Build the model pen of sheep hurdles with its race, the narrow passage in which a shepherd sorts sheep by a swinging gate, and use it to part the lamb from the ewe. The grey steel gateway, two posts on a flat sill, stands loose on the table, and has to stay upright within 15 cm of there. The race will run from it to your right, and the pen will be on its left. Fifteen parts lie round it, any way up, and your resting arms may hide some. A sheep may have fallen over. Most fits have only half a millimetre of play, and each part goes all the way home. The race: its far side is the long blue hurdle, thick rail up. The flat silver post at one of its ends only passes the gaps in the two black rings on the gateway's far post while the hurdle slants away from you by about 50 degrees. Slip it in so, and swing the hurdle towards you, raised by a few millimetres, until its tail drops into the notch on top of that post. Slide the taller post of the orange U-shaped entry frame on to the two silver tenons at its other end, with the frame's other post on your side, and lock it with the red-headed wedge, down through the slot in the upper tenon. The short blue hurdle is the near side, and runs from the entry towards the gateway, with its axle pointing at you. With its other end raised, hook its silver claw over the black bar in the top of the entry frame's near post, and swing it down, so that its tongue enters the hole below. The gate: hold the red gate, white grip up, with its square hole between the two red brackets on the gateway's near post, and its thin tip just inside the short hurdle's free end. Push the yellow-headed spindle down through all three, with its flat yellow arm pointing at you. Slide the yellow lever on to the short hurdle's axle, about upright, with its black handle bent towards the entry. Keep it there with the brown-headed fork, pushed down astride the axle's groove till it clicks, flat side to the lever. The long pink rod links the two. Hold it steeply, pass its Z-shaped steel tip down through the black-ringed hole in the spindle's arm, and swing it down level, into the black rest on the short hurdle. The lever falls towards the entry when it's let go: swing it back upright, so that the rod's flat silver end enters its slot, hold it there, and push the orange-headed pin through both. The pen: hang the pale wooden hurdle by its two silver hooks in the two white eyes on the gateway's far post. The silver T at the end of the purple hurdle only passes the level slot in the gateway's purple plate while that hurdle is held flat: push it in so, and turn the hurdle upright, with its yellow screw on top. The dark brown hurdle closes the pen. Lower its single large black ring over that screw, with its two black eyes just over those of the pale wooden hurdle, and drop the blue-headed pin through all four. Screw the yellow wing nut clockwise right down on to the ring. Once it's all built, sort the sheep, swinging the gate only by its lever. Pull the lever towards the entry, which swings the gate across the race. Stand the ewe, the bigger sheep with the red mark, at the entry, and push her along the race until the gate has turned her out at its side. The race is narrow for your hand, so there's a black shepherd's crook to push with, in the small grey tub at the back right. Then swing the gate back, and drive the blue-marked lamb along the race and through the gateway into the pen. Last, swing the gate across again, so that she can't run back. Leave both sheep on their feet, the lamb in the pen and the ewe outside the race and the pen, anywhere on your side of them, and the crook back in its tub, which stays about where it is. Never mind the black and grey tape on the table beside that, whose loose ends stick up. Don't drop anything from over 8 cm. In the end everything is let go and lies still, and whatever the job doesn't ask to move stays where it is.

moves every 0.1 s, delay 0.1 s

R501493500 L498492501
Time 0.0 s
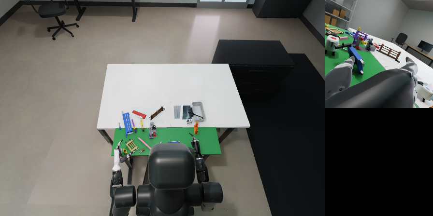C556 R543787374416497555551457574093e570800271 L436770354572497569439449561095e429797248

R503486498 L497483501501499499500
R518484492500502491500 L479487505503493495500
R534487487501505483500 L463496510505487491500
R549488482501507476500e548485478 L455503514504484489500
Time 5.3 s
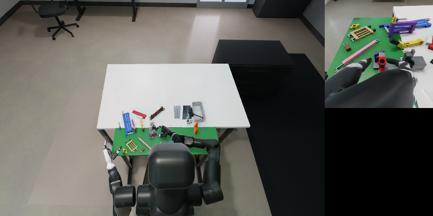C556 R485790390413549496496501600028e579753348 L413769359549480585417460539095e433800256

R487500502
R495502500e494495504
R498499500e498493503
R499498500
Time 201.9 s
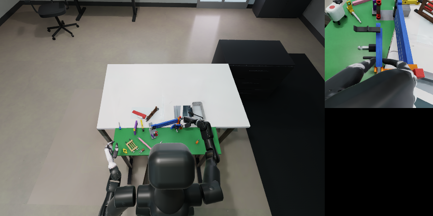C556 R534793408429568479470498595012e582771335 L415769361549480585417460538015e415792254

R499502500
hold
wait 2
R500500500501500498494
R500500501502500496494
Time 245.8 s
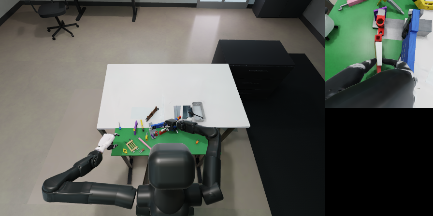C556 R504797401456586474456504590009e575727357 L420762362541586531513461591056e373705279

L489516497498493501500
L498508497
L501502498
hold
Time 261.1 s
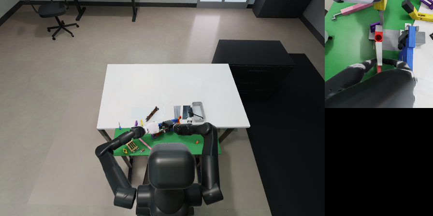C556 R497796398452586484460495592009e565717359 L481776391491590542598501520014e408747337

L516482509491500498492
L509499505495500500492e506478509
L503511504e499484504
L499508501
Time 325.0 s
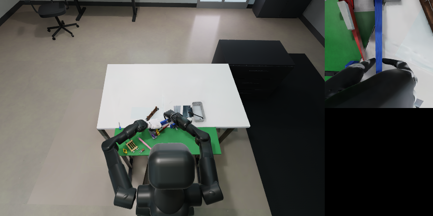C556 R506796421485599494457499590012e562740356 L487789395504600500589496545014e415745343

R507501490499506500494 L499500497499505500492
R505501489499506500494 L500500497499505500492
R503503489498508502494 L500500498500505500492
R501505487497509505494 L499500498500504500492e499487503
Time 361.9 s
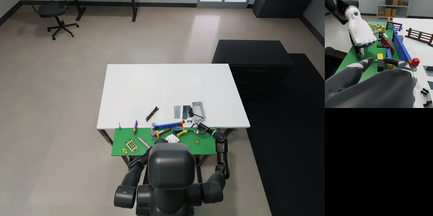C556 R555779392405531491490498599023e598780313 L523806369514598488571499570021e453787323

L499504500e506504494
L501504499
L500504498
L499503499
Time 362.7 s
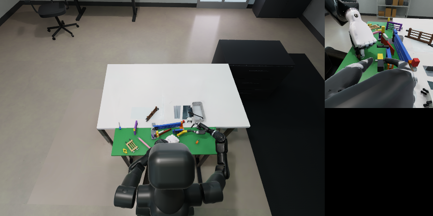C556 R555779392405531491490498599023e598780313 L523808369514598488571498570021e454788321

L499503499
L499503499
L499503499
L500500500
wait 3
L500500500500500500519
L500500500501500500519
L500500500501500500514
hold
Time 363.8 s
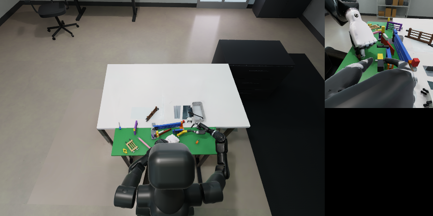C556 R555779392405531491490498599023e598780313 L523808370514598489571498570026e454788321

hold
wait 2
L500491500
L499482500499500499500
L499477502
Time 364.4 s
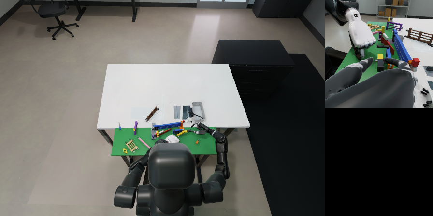C556 R555779392405531491490498599023e598780313 L523808369514598488571499570028e454789321

L499474505
L499482504
L500490504
L500496502
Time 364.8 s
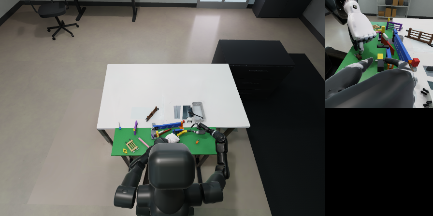C556 R555779392405531491490498599023e598780313 L523801369514598487571499570028e455786324

L500497502
L500497502
L500497502
L500498501
hold
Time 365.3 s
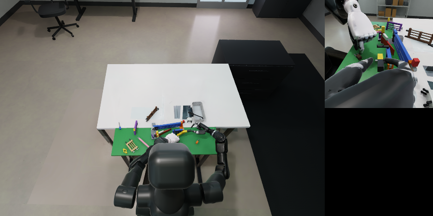C556 R555779392405531491490498599023e598780313 L523800369514598488571499570028e455786324

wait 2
R496497498502498496500 L492492505502499501500
R492493495504496491500 L485483510504497501500
R489491492505495487500 L475474516507495500500
R488491491506494486500 L469470517509494499500
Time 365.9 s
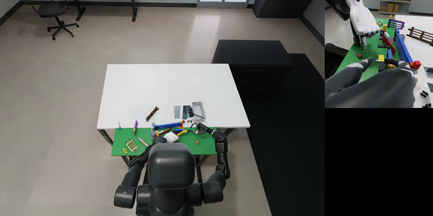C556 R554778391407535490488496599023e598780314 L520798370514598489570498571028e453785325

R484494488508491483500e515486504 L458467517512492500500
R482496486509490480500e516483506 L450466515513491500500
R482500485510490477500 L444469512514490500500
R481502485510489478500 L440472510515490501500
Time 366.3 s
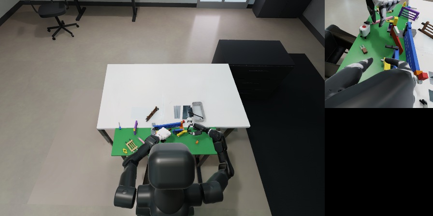C556 R547776386419556485475491596023e603775315 L507785376516599503563487576028e443782327

R478505485510488478500 L439474506515489500500
R478507485510488478500 L439476504514489500500
R476509484510488478500 L438480501514489500500
R476511483510488478500 L437482499515488500500e470512466
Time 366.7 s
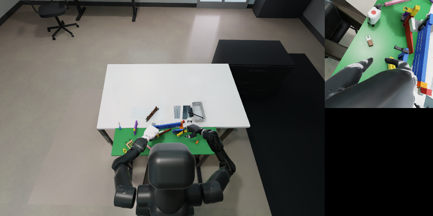C556 R539780380446583485456488589023e604771320 L482772378515595527552469580028e425781323

R475514483510488478500e494490518 L436487495514488501500e473516458
R475517483510488479500 L439491491513489500500
R476521483509488479500 L438494488513489500500
R475524483508488480500 L435497486513488500500
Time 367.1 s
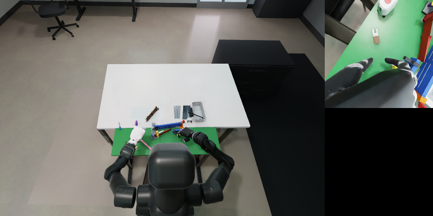C556 R531787374477597492441493580023e601768326 L459764377510586549539451578028e414784308

R477524485507490484500 L435503483512488501500e482515432
R480524487506491487500 L435507481510488501500e491515429
R488521492503495493500e483517496 L439513477509489499500
R492519495500497498500e488519489 L441516475509489499500
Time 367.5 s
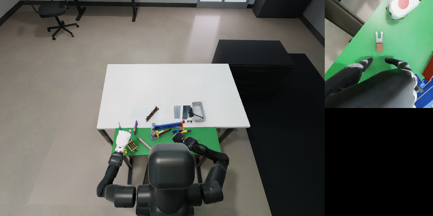C556 R525796369500600501431499572023e595769330 L436760372502573568528434570028e406788286

R497513497 L451522475506490500500
R499508497 L463523476503493500500
L475521479502495500500
L479519481502496499500
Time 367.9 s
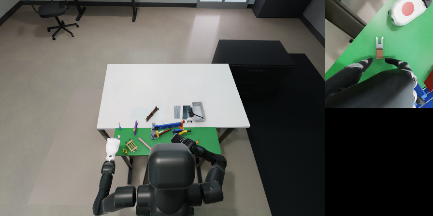C556 R523800368501600500430500571023e592773328 L419763364495564576521426564028e406788264

Re497506496 L489515488
Re497506496 L495510494
L500504498
hold
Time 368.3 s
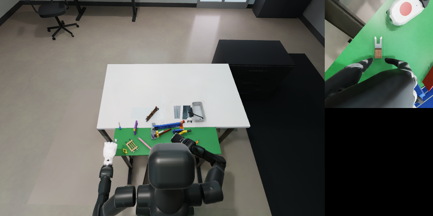C556 R523800369500600501430499571023e592774327 L415768360493564577518425564028e408788256

hold
hold
hold
hold
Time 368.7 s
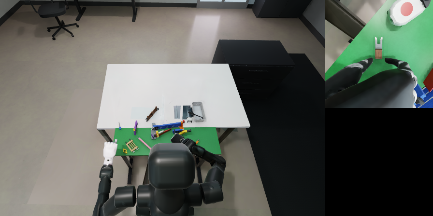C556 R523800368500600501430500571023e591774327 L415767360494563577518425563028e408788256

hold
R500502500
R500506500
R500506499
R500507499
R499508499
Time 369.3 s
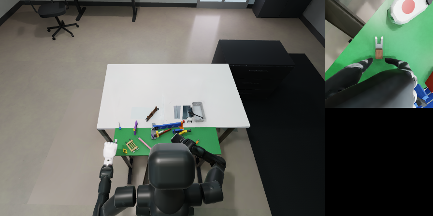C556 R524802369500600501430500571023e591775326 L415768360494563577518425563028e408788256

R499507498
R499507498e497508492
R499508499e497509492
R499508498
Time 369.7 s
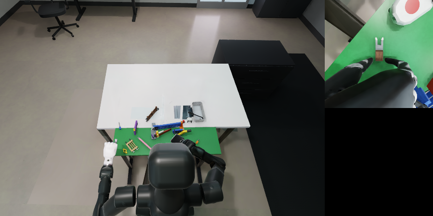C556 R524804368501600501430500571023e591777324 L415768360494563577518425563028e408788256

R499507498
R499507499500499501500
R499506499
R500504498499499500474
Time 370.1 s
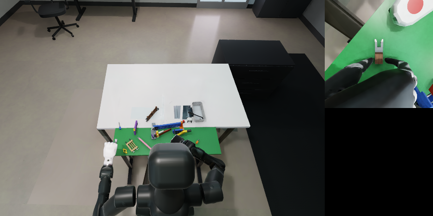C556 R523807368500600501430499571023e591778322 L415768360494563577518425563028e408788256

R500502498499499500474
R500501500500500500490
R499501499500500500490
R499501499500500500490
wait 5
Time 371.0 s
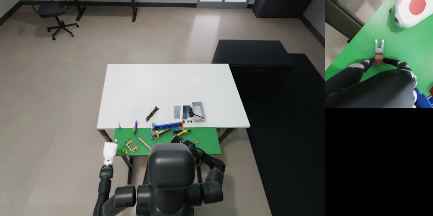C556 R523807368500600501429499570015e591779322 L415768360494563577518425563028e408788256

hold
R500491500
R501483500
R501480504505497499490
R500479510512495498490
R503483511517493495490
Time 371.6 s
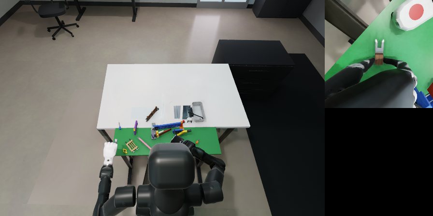C556 R523804367502600503428499569015e591777323 L415768360494563577518425563028e408788256

R503487509520491494490
R504488508522489493490
R505489508522489492490
R506491507522489491490
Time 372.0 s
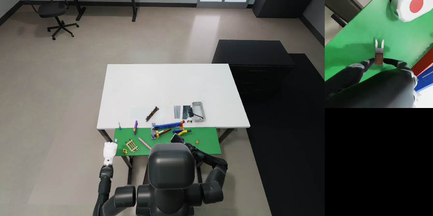C556 R524798372508594533419487557015e595776323 L415768360494563577518425563028e408788256

R506491508522489491490
R507491507522489491490
R508491508522489491490
R508492508521489491490
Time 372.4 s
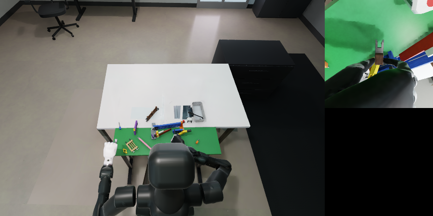C556 R526794376510577563410480538015e600774320 L415768360494563577518425563029e408788256

R508493508521490491490e514498486
R509493509522491491490e513499485
R508495508521491492490
R509495509521490491490
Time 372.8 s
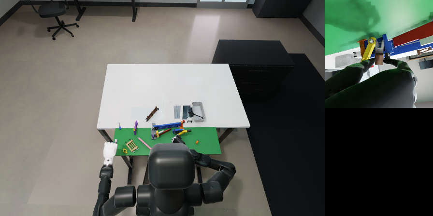C556 R527790379506551586403482517015e605773315 L415768360494563577518425563029e408788256

R509493511521490491490
R510493511521491491490
R509492511520492492490
R508493510517493493490
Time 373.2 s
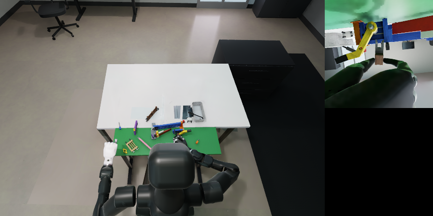C556 R529787383496522598400491498015e609771313 L415768360494563577518425563029e408788256

R507492510516494494490e501503494
R505497508512495496490e497508492
R504503507508497498490
R501510503504499500490
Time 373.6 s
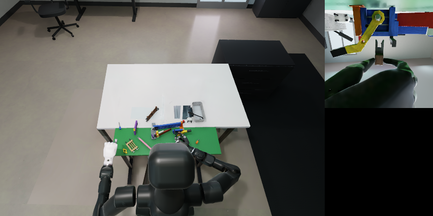C556 R531786385488503599401501488015e610771311 L415768360494563577518425563029e408788256

R501512503
R500508501
R500502501e496508494
R499497501e497506495
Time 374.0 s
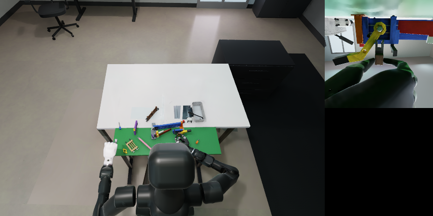C556 R532790386488501599401501488015e608774310 L415768360494563577518425563029e408788256

R500498502
R500498501
R501497501
R501497501
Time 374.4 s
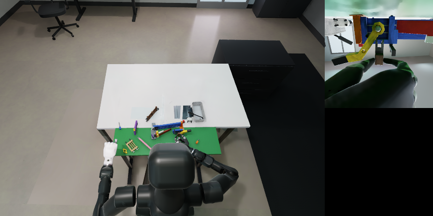C556 R531790386488501599401500488015e608775308 L415768360494563577518425563029e408788256

hold
hold
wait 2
R499503500501500499490
R499506500
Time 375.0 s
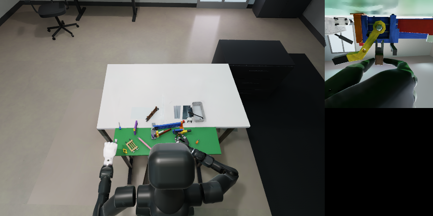C556 R532789386488500599401501488015e608775308 L415768360494563577518425563029e408788256

R499507500501500500490
R499507499502500500490
R500508500e493511492
R499508499501500499490e493511491
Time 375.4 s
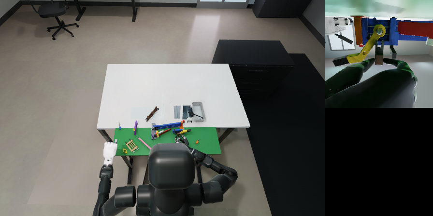C556 R531791386488498599401502488015e606777308 L415768360494563577518425563029e408788256

R500505500
R500503499
hold
hold
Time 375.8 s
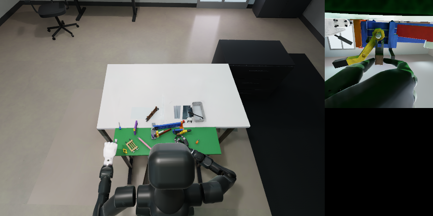C556 R531793386488497599401503488015e605779306 L415768360494563577518425563029e408788256

hold
hold
R501501502500501501491
R502500503501502501491
R501500502
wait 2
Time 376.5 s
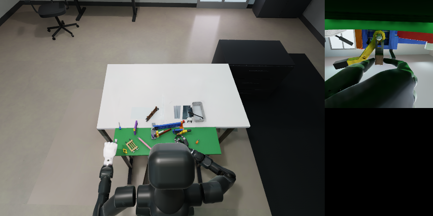C556 R531793386489497599401503489015e604780306 L415768360494563577518425563029e408788256

hold
hold
hold
R500500500
R500501500
